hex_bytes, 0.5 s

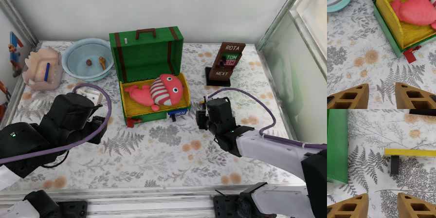R 199 652 340, -7 70 71, 100 1 9, 29. L -172 521 240, 14 77 62, 98 0 -21, 27. Camera 702, 5 88 48, 100 -6 0

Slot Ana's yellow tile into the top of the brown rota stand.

87A8938557AE80686CAD6800800800800800800B68
